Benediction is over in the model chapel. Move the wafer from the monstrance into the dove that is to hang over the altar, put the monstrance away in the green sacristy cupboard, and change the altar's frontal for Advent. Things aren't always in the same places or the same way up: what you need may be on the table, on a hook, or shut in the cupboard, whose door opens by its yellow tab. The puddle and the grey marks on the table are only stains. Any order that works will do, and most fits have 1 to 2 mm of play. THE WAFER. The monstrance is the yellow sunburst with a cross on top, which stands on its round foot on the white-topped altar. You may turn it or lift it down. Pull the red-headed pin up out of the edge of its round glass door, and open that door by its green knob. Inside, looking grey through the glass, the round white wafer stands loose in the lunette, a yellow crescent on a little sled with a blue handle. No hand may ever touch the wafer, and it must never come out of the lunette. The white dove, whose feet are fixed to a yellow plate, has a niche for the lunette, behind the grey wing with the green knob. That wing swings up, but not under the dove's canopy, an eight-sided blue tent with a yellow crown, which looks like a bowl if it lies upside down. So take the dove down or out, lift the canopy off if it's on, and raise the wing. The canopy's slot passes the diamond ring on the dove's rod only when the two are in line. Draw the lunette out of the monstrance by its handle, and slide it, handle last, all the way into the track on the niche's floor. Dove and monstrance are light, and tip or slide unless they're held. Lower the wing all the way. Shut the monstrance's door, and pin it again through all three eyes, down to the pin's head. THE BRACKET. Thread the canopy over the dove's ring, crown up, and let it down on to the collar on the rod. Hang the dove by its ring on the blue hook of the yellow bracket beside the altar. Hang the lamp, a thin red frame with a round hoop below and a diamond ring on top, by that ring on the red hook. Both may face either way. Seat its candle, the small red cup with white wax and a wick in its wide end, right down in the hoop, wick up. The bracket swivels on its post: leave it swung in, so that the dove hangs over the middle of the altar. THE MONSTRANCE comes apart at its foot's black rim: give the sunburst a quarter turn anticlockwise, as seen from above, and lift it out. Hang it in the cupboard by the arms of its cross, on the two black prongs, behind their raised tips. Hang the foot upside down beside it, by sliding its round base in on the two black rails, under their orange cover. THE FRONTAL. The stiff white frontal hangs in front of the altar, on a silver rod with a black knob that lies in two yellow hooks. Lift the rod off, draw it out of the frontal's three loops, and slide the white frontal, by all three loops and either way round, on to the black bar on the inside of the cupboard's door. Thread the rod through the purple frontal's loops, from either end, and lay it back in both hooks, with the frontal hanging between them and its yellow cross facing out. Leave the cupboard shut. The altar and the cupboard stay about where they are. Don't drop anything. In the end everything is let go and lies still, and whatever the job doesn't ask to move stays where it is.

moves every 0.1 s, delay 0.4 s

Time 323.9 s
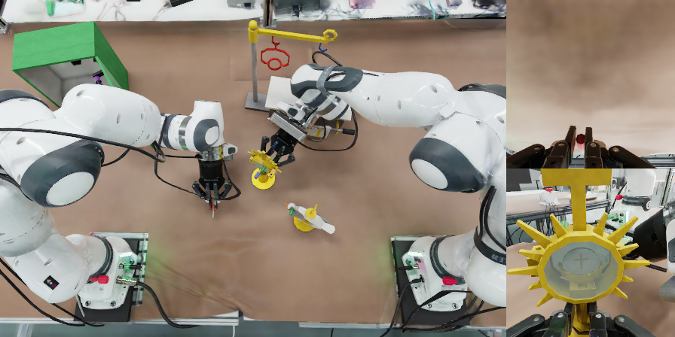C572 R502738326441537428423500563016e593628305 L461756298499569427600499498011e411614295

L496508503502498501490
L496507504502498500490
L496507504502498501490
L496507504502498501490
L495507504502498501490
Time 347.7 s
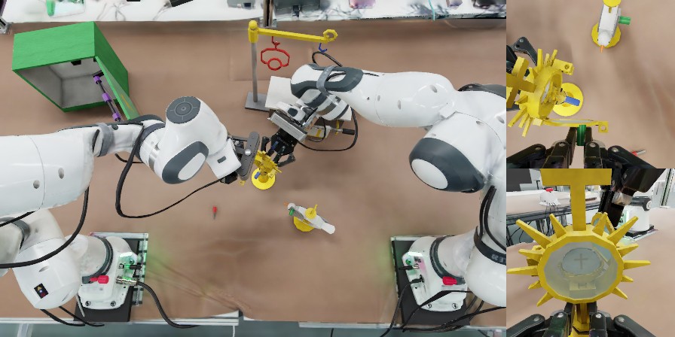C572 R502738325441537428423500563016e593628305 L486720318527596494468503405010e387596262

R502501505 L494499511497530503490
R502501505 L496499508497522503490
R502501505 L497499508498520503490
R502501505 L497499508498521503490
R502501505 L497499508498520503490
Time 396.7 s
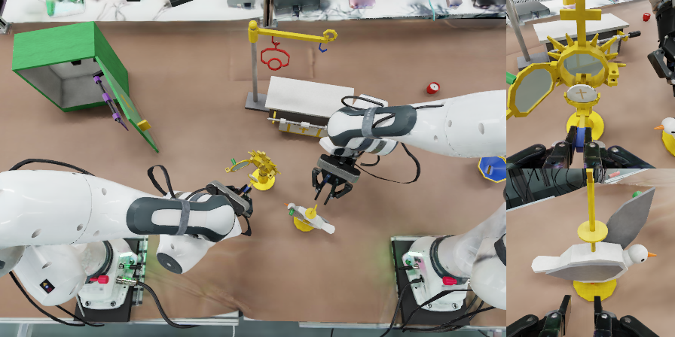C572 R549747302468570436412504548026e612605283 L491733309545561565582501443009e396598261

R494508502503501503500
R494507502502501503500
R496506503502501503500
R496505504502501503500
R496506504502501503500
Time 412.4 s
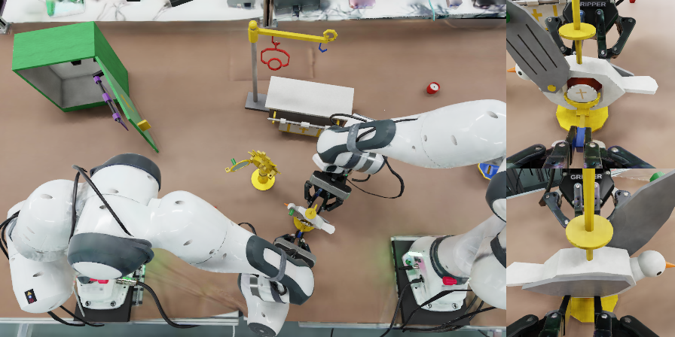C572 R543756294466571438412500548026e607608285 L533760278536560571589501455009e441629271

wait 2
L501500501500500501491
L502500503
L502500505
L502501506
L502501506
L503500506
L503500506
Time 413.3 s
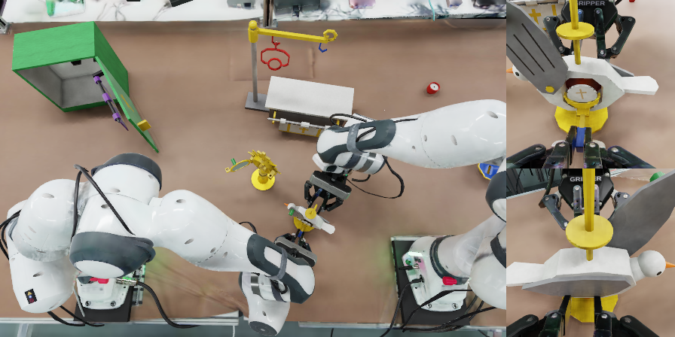C572 R543756294466571438412500548026e607608285 L534760279536560571589501454009e441630272

L504500506
L504500507
L504501507
L503501507
L503501507
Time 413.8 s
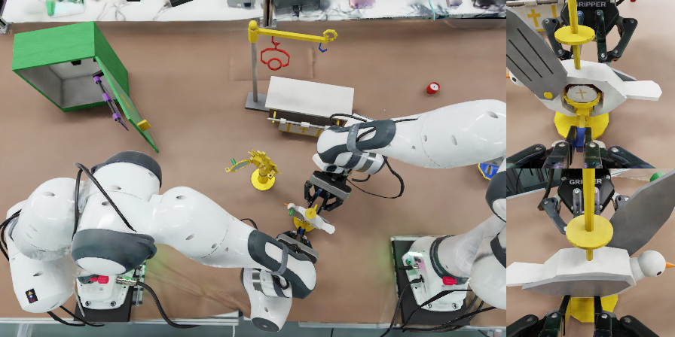C572 R543756294466571438412500548026e607608285 L535760281535561571589501455009e441630273

L502500505
L502500503
L501500502
L501500502
L501500502
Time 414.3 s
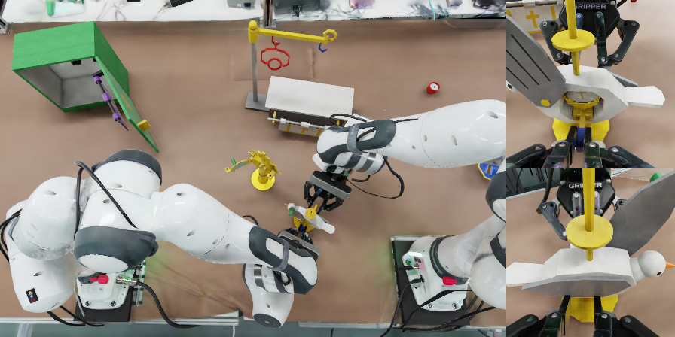C572 R543756294466571438412500548026e607608285 L536760283535561571589501455009e441631274

L501500502
L501500502
L501500502
L501500502
L501500502
L500500502
hold
hold
hold
L501500503
L501500505501501500491
L501500505
L501500504
L501500504
L501500504
L501500504
L501500504
L501500504
L501500504
L501500504
L501500504
L501500504
L501500504
L501500504
L501500504
L501500504
L501500504
L501500504
L501500504
L500500503
L500500502
L500500501
L499500500
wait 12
L499500501500500500523
L499500501500500500523
L499500501500500500523
L499499499500500500512
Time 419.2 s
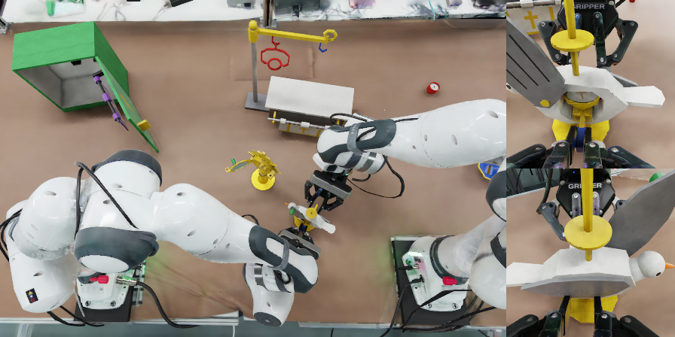C572 R543756294466571438412500548026e607608285 L536761284536561571589502454009e441631274

R501501505 L500498497
R502501506 L500497498
R502501506 L500497498
R502501506 L500497498
R502501506 L500497498
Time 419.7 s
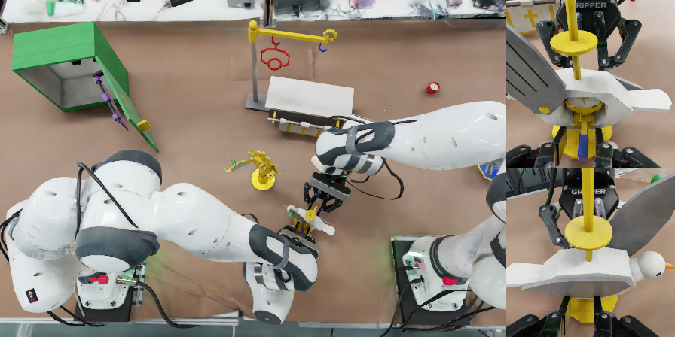C572 R542756293467571438412500547026e606607285 L536761284536561571589502454032e442631274

R502501506 L500497498
R502501506 L500497498
R502501505 L499497498
R501501505 L499498499
R501501504 L498498499
R501501503 L498498500
R500501502 L498498500
L498498500
L498498500
L498498500
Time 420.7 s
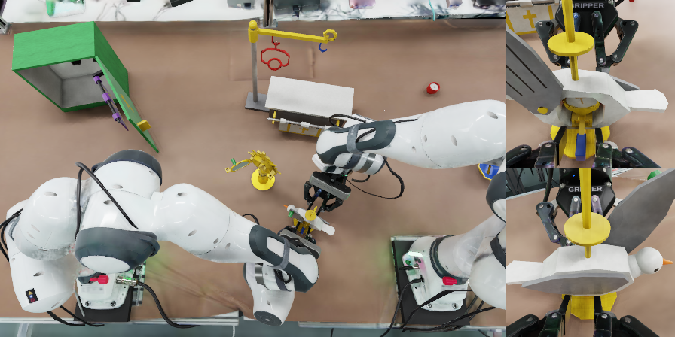C572 R543756294466571438412500548026e607607285 L537761284536561571589502454032e442631274

L498498499
L498499499
L498499499
L498500500
L498500500
L498500500
L497498498
L495496496
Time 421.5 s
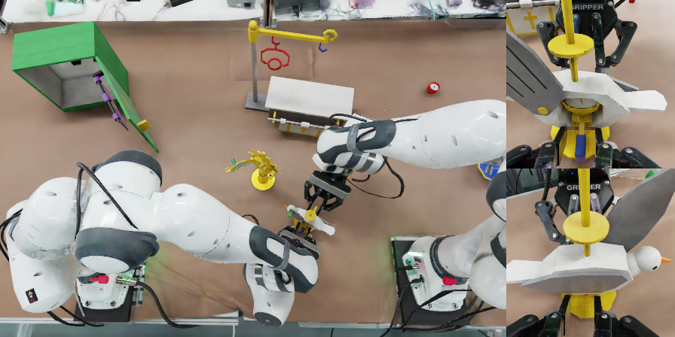C572 R543756294466571438413500548026e607607285 L537761284536560571589502454032e442631274

L494494493
L493493492
L490490490
L487487489
L483484486
L481481484
L482485488
L484489494
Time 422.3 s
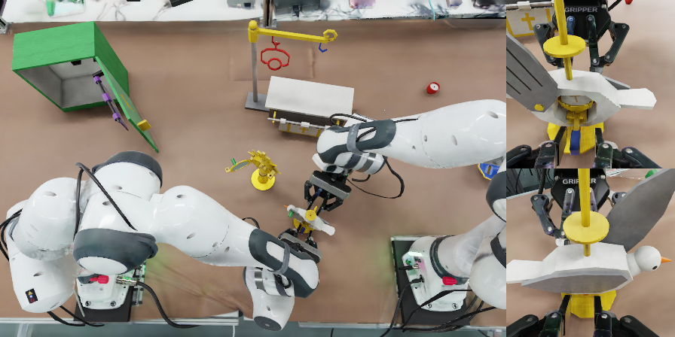C572 R543756294466571438413500548026e607607285 L537759281537560571588501453032e441630273

L486494499
L488498502
L489500503
L489500503
L489500502
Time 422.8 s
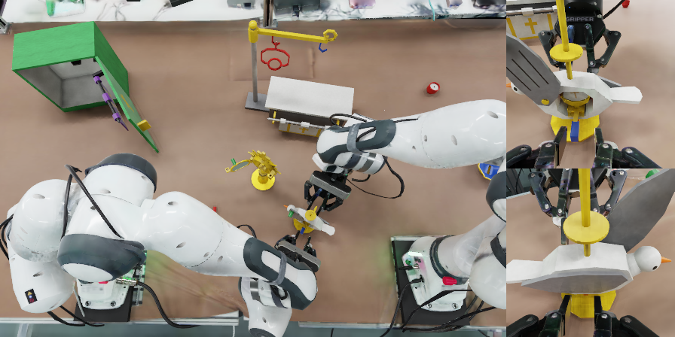C572 R543756294466571438412500548026e607607285 L535754276538560571588501453032e439627271

L489500502
L490500502
L490500502
L490500502
L490499503
L490499503
L491499502
L492498502
L493498502
L493498503
L493498502
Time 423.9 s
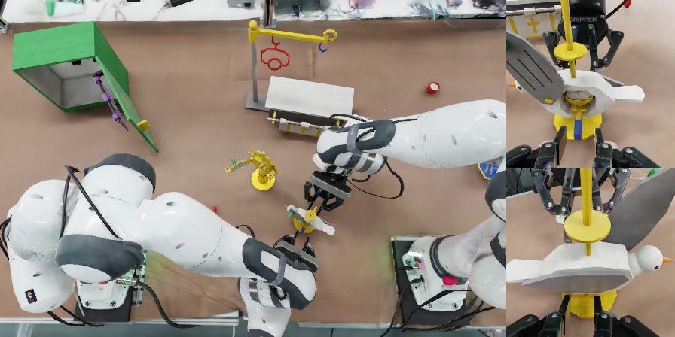C572 R543757294466571438412500548026e606608285 L534755276537560571588501453032e439626270

L493498502
L493498502
L493498502
L493498502
L494498502
L496498502
L498499502
hold
L501502501
L501503500
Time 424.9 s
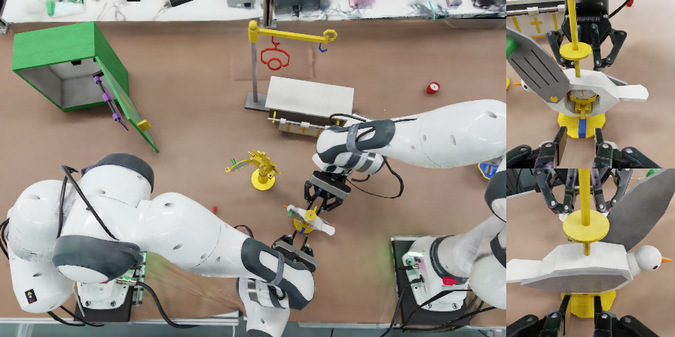C572 R543757294466571438412500548026e606608285 L533754276536560571589502454032e439626270

L501503499
L501503499
L501502499
L502502499
L502502498
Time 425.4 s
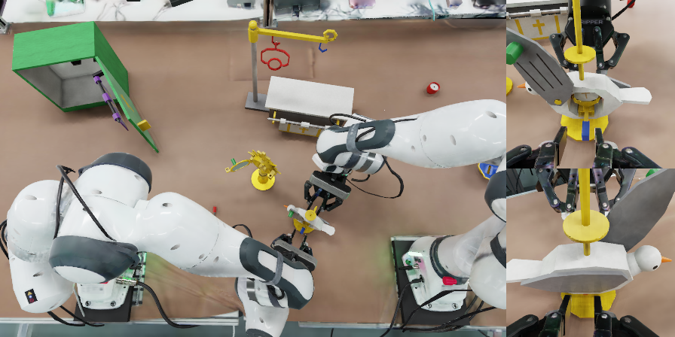C572 R543756294466571438412500548026e606608285 L532753277535560572589502454032e438625270

L502502498
L498497491501502501494
L493492485503504502494
L490487482508507505495
L489483481513510507500
L489480483518512508500
L489480485520513509500
L490481487521514509500
L492482490521515509500
L494482494522516509500
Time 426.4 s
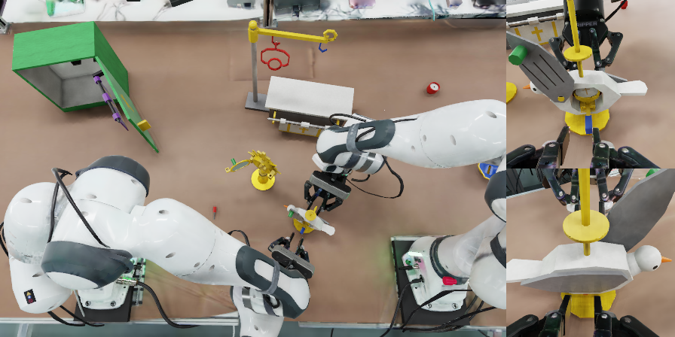C572 R543756294466571438412500548026e606608285 L529751273537557573586510449026e437623267

L495483496523517509500
L496483498522517509500
L497484498522517508500
L498484499521516508500
L498485500520516508500
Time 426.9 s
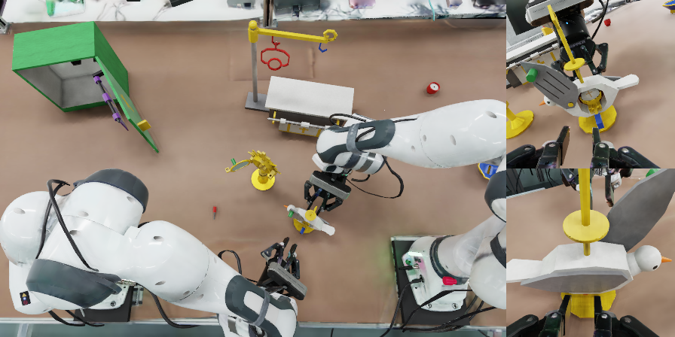C572 R543756294466571438412500548026e606608285 L524746270542543580574535443026e436622261

L498485501520516508500
L498486501520517508500
L498485502521517508500
L498486502521517508500
L498486501521517509500
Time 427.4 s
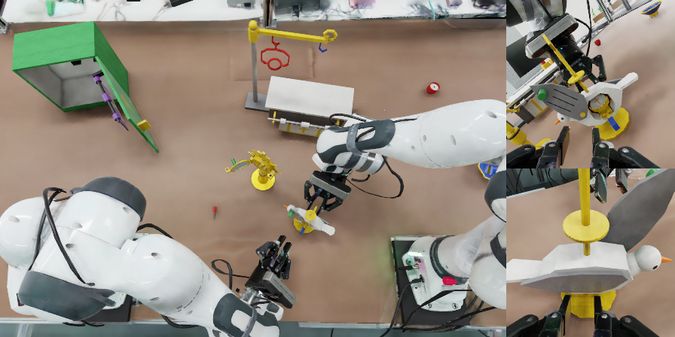C572 R543756294466571438412500548026e606608285 L520742271550529581558558443026e435621258

L498486500521518509500
L497486500521518509500
L497486500521518509500
L496486499521518509500
L496486499521518509500
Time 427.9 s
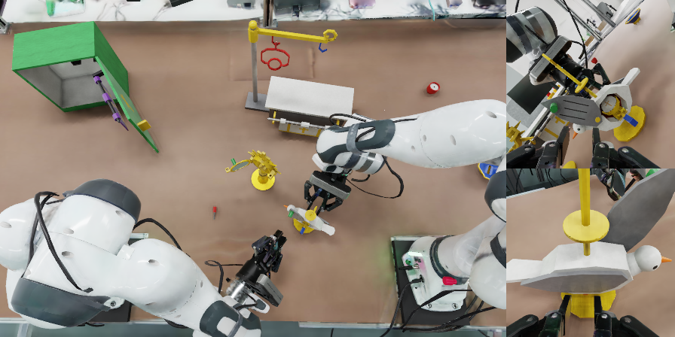C572 R543756294466571438412500548026e606608285 L517739275561517578540578452026e434619256

L496486498520517508500
L496486497520517508500
L497487496519517508500
L498487495518516508500
L498488495516515507500
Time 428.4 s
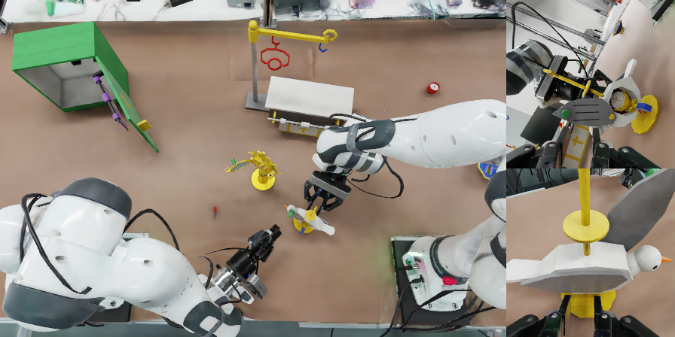C572 R543756294466571438412500548026e606608285 L514735279572507569521592468026e432617256

L499488494515514506500
L501489494513513505500
L503490494512513505500
L508491495510512504500
L511492496509510503500
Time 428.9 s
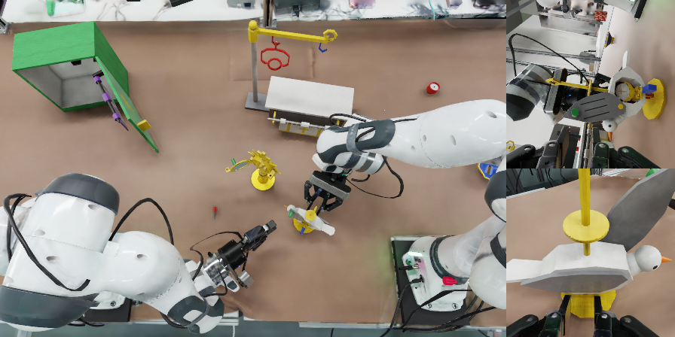C572 R543756294466571438412500548026e606608285 L511733282581502558507599487026e429615256

L514495496506508502500
L516497495504506501500
L517499494502506501500
L518500493501505501500
L520500494500505501500
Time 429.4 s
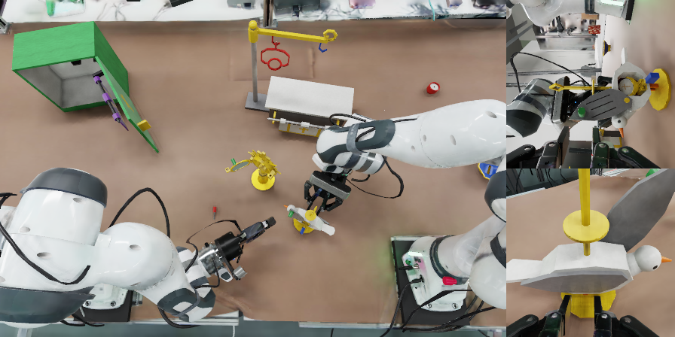C572 R543756294466571438412500548026e606608285 L511730285586500551500600500026e427613258

L522501495500504501500
L521501495499504501500
L518501494499504501500
L516502493499504501500e503502497
L514502493500504501500e503502497
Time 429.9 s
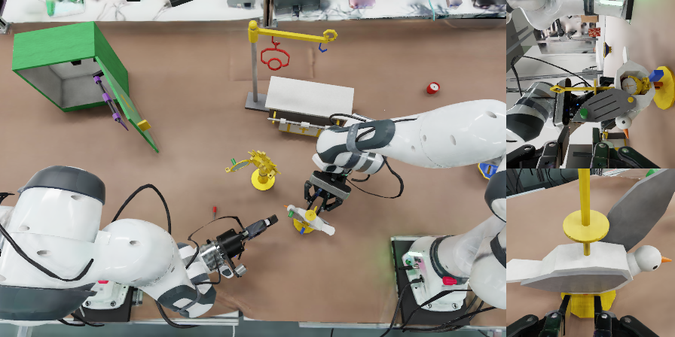C572 R543756294466571438412500548026e606608285 L512729286587499549499600503026e427612258

L513502492500504500500
L513502490500504500500
L513502489499505500500
L513502489499504500500
L513502489499504500500
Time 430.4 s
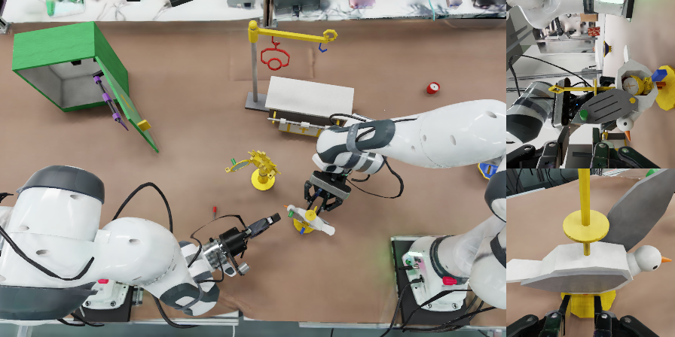C572 R543756294466571438412500548026e606608285 L514729287587500549499600502026e427612258

L513502490499504500500
L513502490499504500500
L513502490499504500500
L513502490499504500500
L513502490499504500500
L511502491499504500500
L508503494
L504503497
L502503499
L501504499
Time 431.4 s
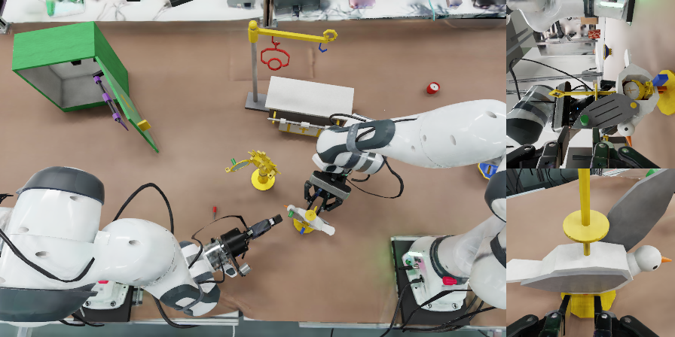C572 R543756294466571438412500548026e606608285 L516729286588500548499600502026e427612258

L501504499
L501503499
L501503499
L501503499
L501503499
L501503499
L501503499
L501503500
L500503500
L500503500
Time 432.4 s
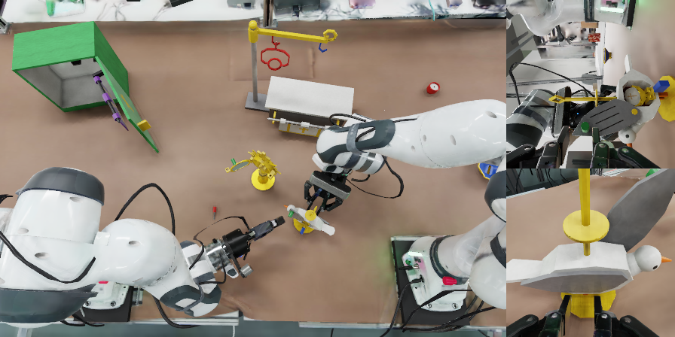C572 R543756294466571438412500548026e606608285 L517729285589500546499600502026e427612258

L500503500
L500503500
L500503500
L500503500
L500502500
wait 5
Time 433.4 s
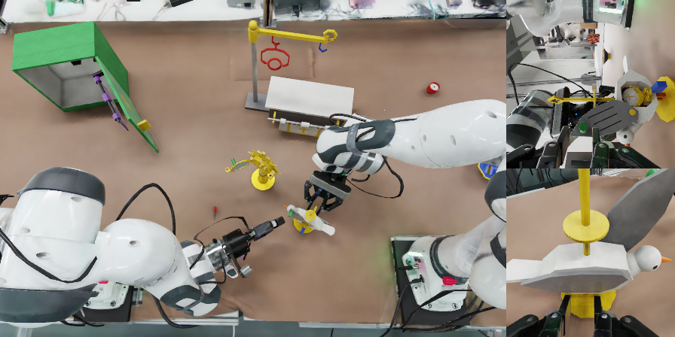C572 R543756294466571438412500548026e606608285 L517729285589500546499600502026e427613258

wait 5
L505500503
L509500506
L512500508
L513502508
L512503507
L511503507499499500500
L510503507
L509503507
L508504507e503502498
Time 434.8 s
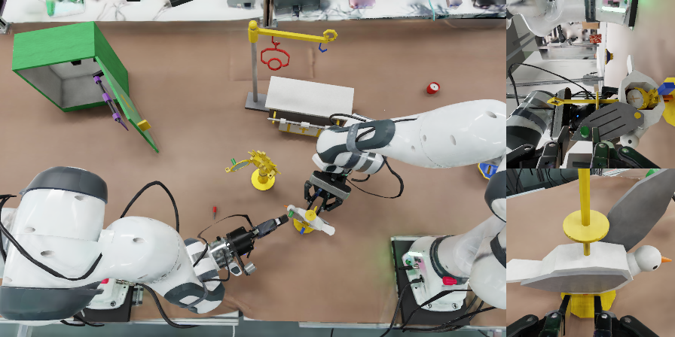C572 R543756294466571438412500548026e606608285 L520729286589499546500600502026e428614258

L505503506e501501498
L503503503
L502502500
L501502499
L501502499
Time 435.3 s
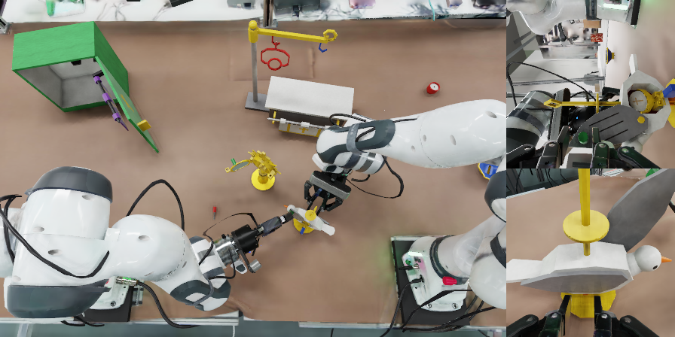C572 R543756294466571438412500548026e606608285 L523729288589498546501600502026e429615259

hold
hold
hold
hold
hold
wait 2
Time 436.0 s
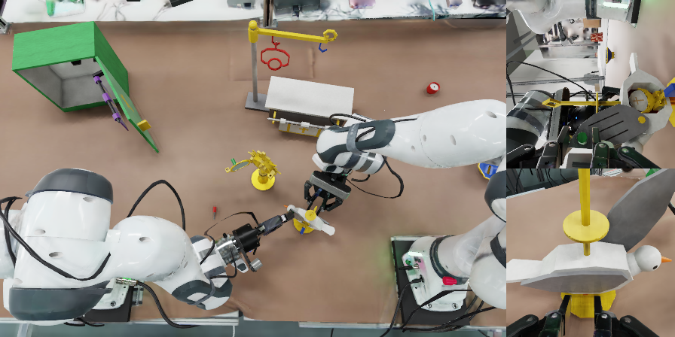C572 R543756294466571438412500548026e606608285 L524729289589498546501600502026e430615258

hold
hold
hold
hold
hold
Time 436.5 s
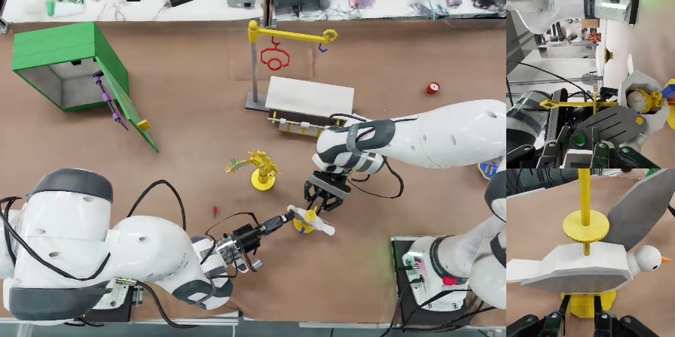C572 R543756294466571438412500548026e606608285 L524730288589499546500600501026e430615258

L499499501500500500474
L499499501500500500474
L499499501500500500474
L499501500500500501488
L499501500500500500488
L499501500500500500488
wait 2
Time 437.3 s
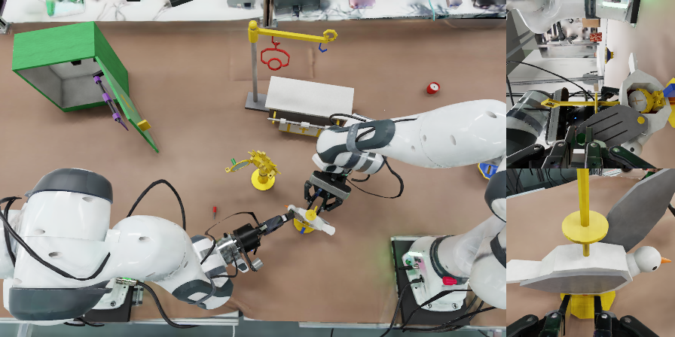C572 R543756294466571438412500548026e606608285 L524729289589499546501600501012e429615258

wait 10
L503500497503500506490
L506499495506500512490
L510499493509500518490
L513499492510500522490
L514499492511499524490
L514500492511499524490
L513501492511499523490
L513502492511499522490
L512503492511498522490
L512504492511498522490
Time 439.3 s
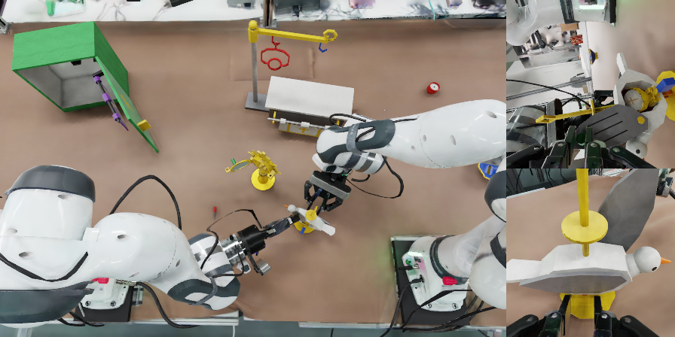C572 R543756294466571438412500548026e606608285 L528729287588511546481597512012e424611258

L512505493511499523490
L512506493510499523490
L512507494510499523490
L512507493510500522490
L513508493510500522490
